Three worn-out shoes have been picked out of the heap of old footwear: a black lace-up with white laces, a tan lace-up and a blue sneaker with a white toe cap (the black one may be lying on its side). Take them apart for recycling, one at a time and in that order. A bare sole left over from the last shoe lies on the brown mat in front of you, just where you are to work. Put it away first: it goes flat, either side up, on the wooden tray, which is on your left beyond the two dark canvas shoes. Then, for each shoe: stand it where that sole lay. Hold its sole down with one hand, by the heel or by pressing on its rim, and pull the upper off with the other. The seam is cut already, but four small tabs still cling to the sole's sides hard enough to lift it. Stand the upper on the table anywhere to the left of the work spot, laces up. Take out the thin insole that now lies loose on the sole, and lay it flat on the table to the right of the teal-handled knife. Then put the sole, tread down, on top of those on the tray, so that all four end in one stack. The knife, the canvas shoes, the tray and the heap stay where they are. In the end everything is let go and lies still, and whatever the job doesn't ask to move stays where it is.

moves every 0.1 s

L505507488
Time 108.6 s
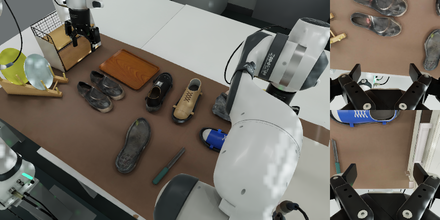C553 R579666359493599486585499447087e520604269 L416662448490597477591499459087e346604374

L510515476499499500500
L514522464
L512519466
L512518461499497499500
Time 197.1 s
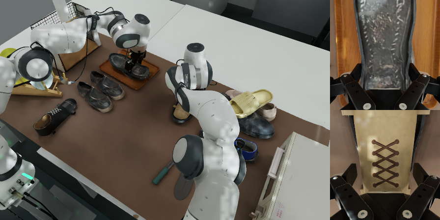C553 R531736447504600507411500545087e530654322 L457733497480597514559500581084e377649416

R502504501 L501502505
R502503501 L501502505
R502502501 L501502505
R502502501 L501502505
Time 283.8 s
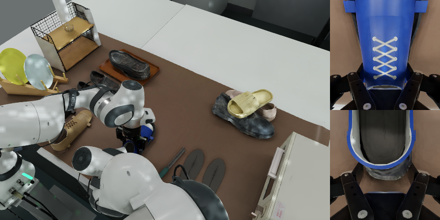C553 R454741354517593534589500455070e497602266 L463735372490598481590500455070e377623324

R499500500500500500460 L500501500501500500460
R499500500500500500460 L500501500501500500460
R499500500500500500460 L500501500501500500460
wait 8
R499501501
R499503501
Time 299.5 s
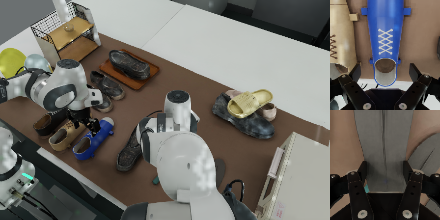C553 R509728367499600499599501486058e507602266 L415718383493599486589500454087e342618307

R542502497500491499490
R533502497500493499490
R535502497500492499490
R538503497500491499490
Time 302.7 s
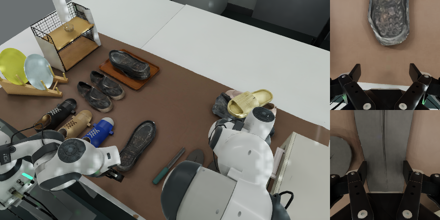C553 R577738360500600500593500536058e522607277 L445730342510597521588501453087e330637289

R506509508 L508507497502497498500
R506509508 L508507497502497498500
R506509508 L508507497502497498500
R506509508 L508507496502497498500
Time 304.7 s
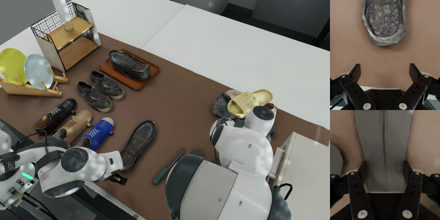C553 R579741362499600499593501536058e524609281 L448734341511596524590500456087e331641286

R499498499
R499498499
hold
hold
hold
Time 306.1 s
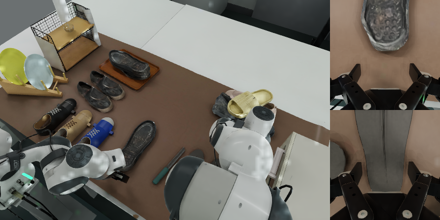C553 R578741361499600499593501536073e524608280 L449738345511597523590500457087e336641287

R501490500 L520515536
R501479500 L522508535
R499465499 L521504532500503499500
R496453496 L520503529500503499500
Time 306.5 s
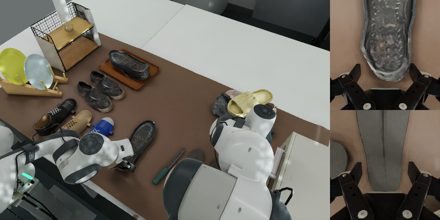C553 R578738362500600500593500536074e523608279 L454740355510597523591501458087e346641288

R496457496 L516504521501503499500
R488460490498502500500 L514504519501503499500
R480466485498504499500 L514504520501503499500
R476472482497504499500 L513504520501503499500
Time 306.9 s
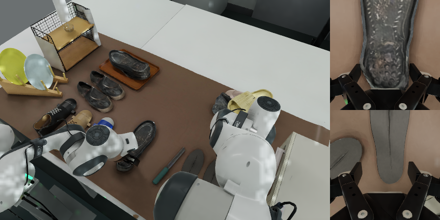C553 R575725361498600502594501535074e519604270 L458740363510597522590500457087e353640290

R468480477497505498500 L514504522501503499500
R462485472498506498500 L515504522
R458488470498506498500 L515504522
R457489468498506498500 L512504516
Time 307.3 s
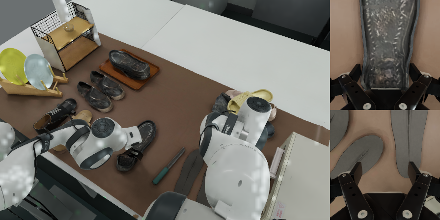C553 R565721356498600501595501530074e515601262 L461740368510597522590500457087e358640292

R457489467498507498500 L509504509
R458489467498507498500 L506504503
R458488468498507498500 L504504500
R458488468499507498500 L503504499502502499500
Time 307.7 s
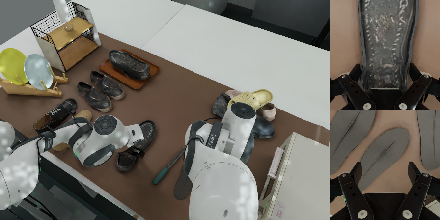C553 R550719348498600501597502523074e508600249 L462740371511597522590500457087e361640294

R459488469499507498500 L502504500
R459488469499507498500 L502503501
R458488469499507498500 L501502501
R460488471499506499500 L500502501
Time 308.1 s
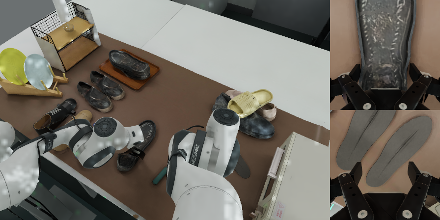C553 R538717340499600500598501517074e503600238 L463740370511597523590500455087e361640293

R469489478500505499500
R473490482500505500500
R476491485500505500500
R476492486500505501500
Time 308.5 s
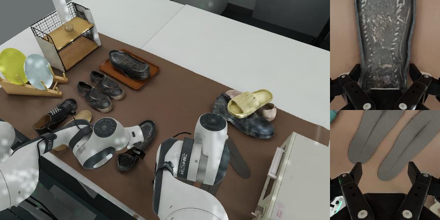C553 R531715335501600499599499514074e500602230 L463741370512597523589500455087e361640293

R477493488500504502500
R479493490501504502500
R481492491501503502500
R482492492501503502500
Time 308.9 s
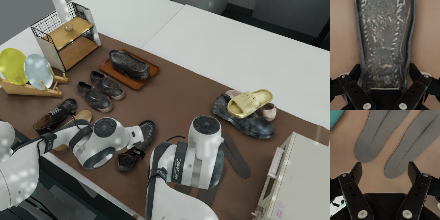C553 R527714333502600500599498512074e498603226 L463741370512597523589500455087e361640293

R483492493500503502500
R483493493500503502500
R484493494500503502500
R486493495500503502500
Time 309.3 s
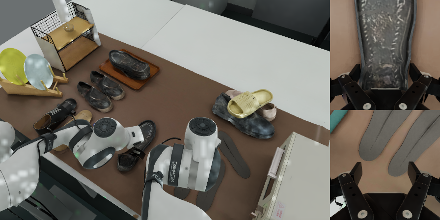C553 R525714332502600499599498511074e498604224 L463741370512597523590500455087e361640293

R488494497500502502500
R490494498
R491494498
R491494498
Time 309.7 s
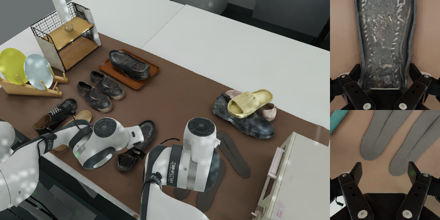C553 R524714331502600499599498510074e497604223 L463741370512597523590500455087e361640293

R491494498
R493494499
R496495500
R498497500
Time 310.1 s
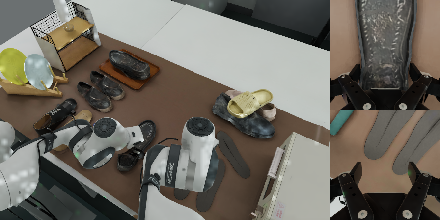C553 R522713331500600500600500509074e497605221 L463741370512597523590500455087e361640293

hold
hold
hold
hold
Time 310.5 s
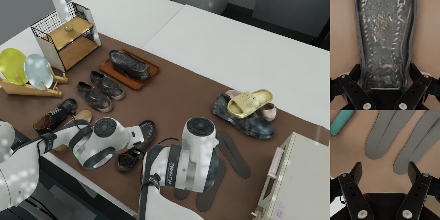C553 R522712331500600500600500509074e497605221 L463741370512597523590500455087e361640293

hold
hold
hold
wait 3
L500499501500500500460
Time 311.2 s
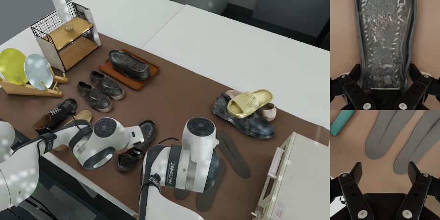C553 R522712331500600500600500509074e497605221 L463741370512597523590500455087e361640293

L500499501500500500460
L500499501500500500460
L500500500500500500460
L501499499500500500460
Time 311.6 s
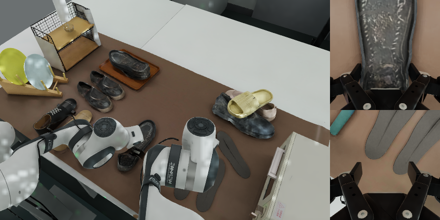C553 R522712330500600500600500509074e498605221 L463741371512597523590500455084e361640293

L501499499500500500460
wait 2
R501499502
R501499502
R501499502
R501499502
R501499502
R501499502
R501499501
hold
L500488500
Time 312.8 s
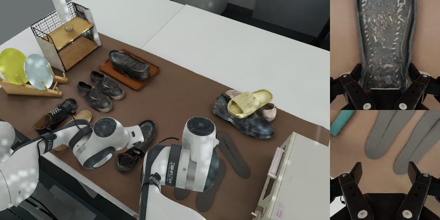C553 R522712331500600500600500509074e498605221 L463741371512597523590500455084e361640293

L500477500
L499460510
L498448519501499501490
L496453532501493501490
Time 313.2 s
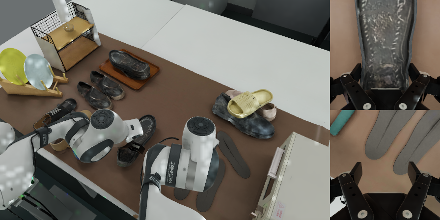C553 R522712331500600499600500509074e498605221 L463729373513597523590498456084e359639293

L495464540500488501490
L494476544500484502490
L494486549500483503490
L496489553500482503490
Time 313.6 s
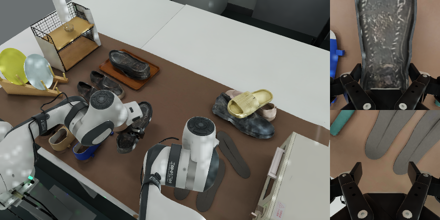C553 R522712331500600499600500509074e498605221 L462721383510597523595497468084e362637296

L496490556500482502490
L497493544500486502490
L496492543500486502490
L496492544500485502490
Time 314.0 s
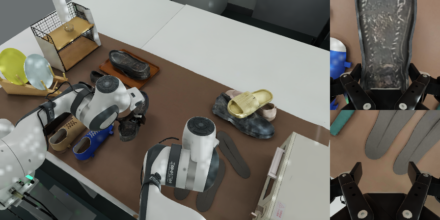C553 R522712331500600499600500509074e498605221 L462718396507597523598497481084e370637301

L495490549500484502490
L496492541500487502490
L496491544499486502490
L496491546499485502490
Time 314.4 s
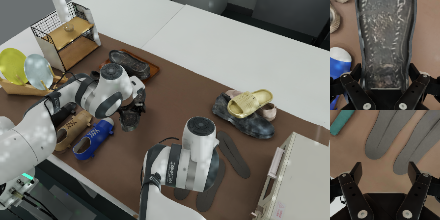C553 R522712331500600499600500509074e498605221 L462716406505597523600497492084e376637305

L496490550499483502490
L496492542500487502490
L497493544500486502490
L497492545500486502490
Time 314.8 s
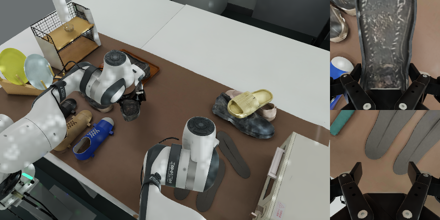C553 R522712331500600499600500509074e498605221 L461713417502597523600497504084e382638311

L497491550499484502490e523492540
L497492543499487502490e518491536
L497491545499486501490
L497490546499485500490
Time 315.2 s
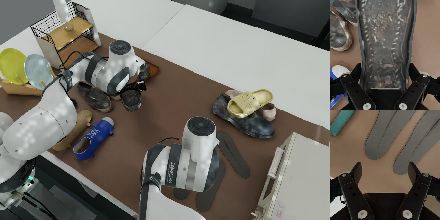C553 R522712331500600500600500509074e498605221 L461711430498597523598498519084e390638320

L497487550499484500490
L497489541499487500490
L497487544499487500490
L497486546499485500490
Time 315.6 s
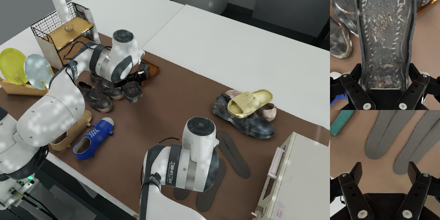C553 R522712331500600500600500509074e498605221 L460709441495598521595498530084e395639329

L497484551499484500490
L497486544499487501490
L497485547499486501490
L497483550500485500490
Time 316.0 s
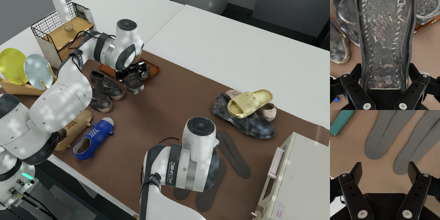C553 R522712331500600500600500509074e498605221 L460707451492598518591499542084e399640339

L497481554500484500490
L496482547501487500490
L495481549501486501490
L495480551502485501490
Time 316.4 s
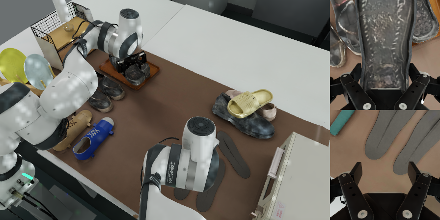C553 R522712331500600500600500509074e498605221 L460705461491598516586500552084e402641350

L496478556502483501490
L496479549502487501490
L495478552502486500490
L495477554502485500490
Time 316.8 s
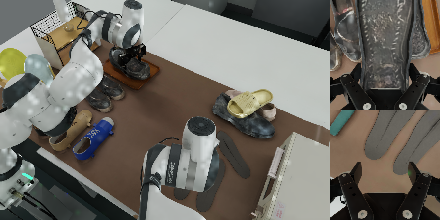C553 R522712331500600500600500509074e498605221 L459704473487598513577502563084e404645365

L496475558502482499490
L497475549503486499490
L498482551503485498490
L499487550503484497490
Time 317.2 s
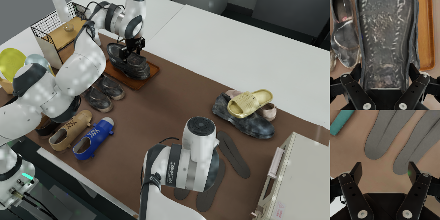C553 R522712331500600499600500509074e498605221 L457705485483598510568504574084e402650380

L501489545503485497490
L502494539503490496490
L502495531504494496490
L503494524504496495490
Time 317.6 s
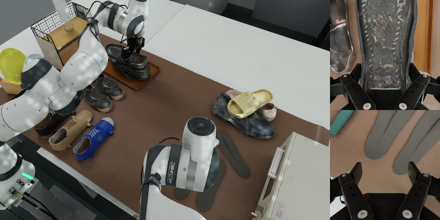C553 R522712331500600499600500509074e498605221 L457710492481598507561506579084e400656391

L504490518505496495490
L506485517505497494490
L505482519505497493490
L505480519505497493490
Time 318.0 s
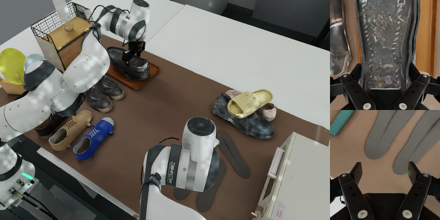C553 R522712331500600499600500509074e498605221 L457716493479598507561507579084e401658392

L504480519505497493490
L504480520505497493490
L504481520505497493490
L503479520505496492490
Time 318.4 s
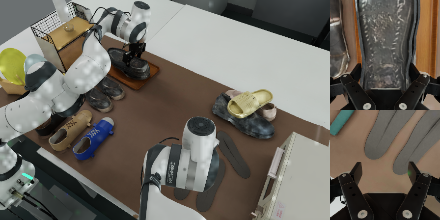C553 R522712331500600499600500509074e498605221 L457719493479597508561507579084e401660392

L503476519504496492490
L503474518504496492490
L503472518504497492490
L503472517504497493490
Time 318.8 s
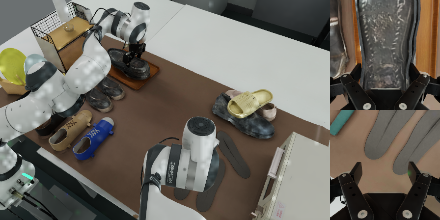C553 R522712331500600499600500509074e498605221 L457719494479598508561506579084e401660393

L504471517504497493490
L503473513503497493490
L503478508502498495490
L503487503501499496490
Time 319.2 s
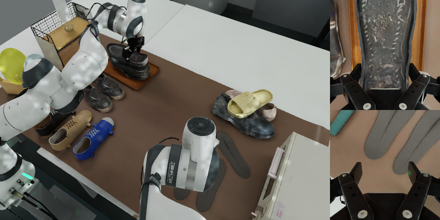C553 R522712331500600499600500509074e498605221 L457712498485598511559500581084e400657394

L503497499
L502504498
L500507498
L498506499
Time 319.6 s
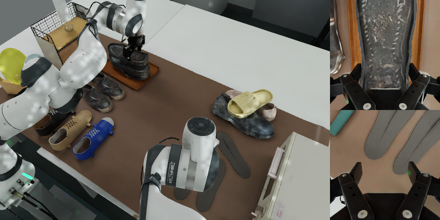C553 R522712331500600499600500509074e498605221 L459711498487599510559499581084e399656394

L496504501
L496502501
L496501501
L497500500
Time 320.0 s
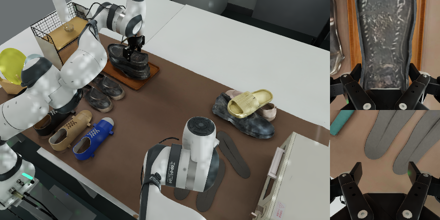C553 R522712331500600499600500509074e498605221 L458713498487599510559500581084e399657394

L498499500
L498499500
L498499501
L498499501
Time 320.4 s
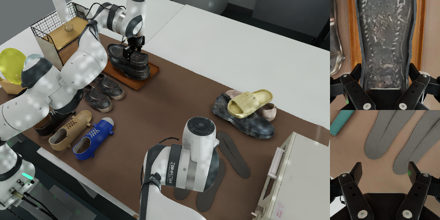C553 R522712331500600499600500509074e498605221 L458712498486598511559499581084e400657393

L498500501
hold
hold
hold
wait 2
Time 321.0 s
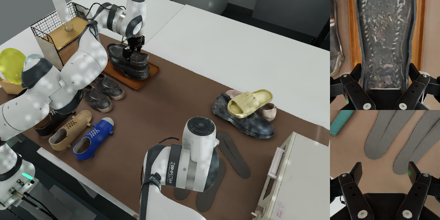C553 R522712331500600499600500509074e498605221 L458713498486598511559500581084e400657393

L500506500
L500512500
L500516500
L500513500
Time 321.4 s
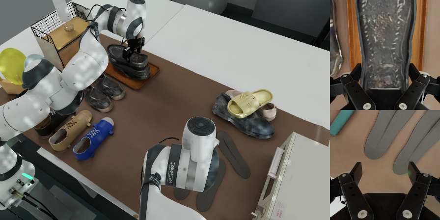C553 R522712331500600499600500509074e498605221 L458714498485598511559500581084e400657393

L501512499
L502510499
L502510499
L502510499
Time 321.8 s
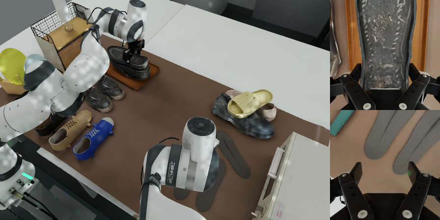C553 R522712331500600499600500509074e498605221 L457718498484598512559500581084e401658392

L503511498
L503511498
L504508498
L505506498
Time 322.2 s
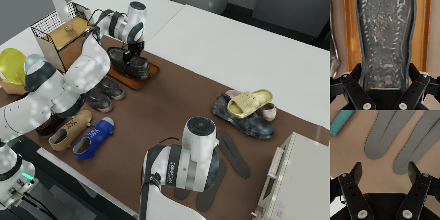C553 R522712331500600499600500509074e498605221 L457720498483598512559500581084e402659391

L505504498
L505503498
L505503498
L505503498
L505503498
L504502498
L503501498
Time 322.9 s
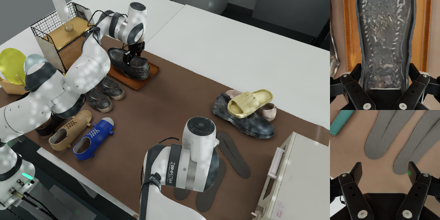C553 R522712331500600499600500509074e498605221 L457721498484598512559500581084e402659391

L503501498
L503501498
L503500498
L503500498
L503500498
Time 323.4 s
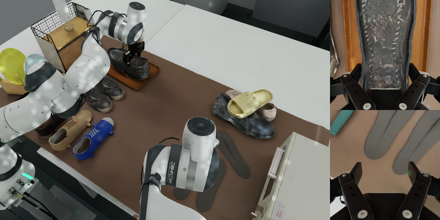C553 R522712331500600499600500509074e498605221 L457721498485598511559500581084e402659391

L503501498
L502501499
L502501499
L502501499
L502501499
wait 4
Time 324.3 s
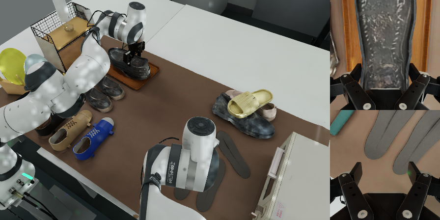C553 R522712331500600499600500509074e498605221 L458721498486598511559500581084e402659391

L500500500500500501514
L500500500
L500500500
hold
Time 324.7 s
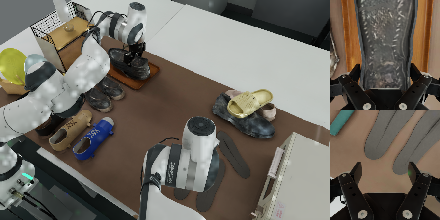C553 R522712331500600499600500509074e498605221 L459722497486599510560500580087e402659391

L497497503
L494495505
L494495506
L494496505
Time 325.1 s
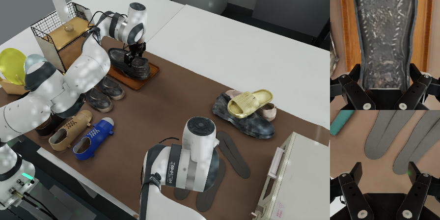C553 R522712331500600499600500509074e498605221 L459721497487599510559500580087e402659391

L495497503
L496499501
L497500500
L497501500
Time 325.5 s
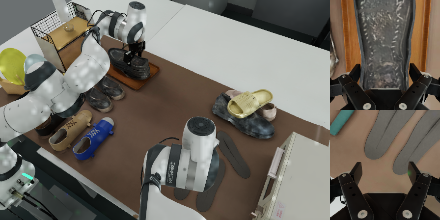C553 R522712331500600499600500509074e498605221 L458721498486598511559499581087e402659391

L498501500
L498490500
L498479500
L496469498
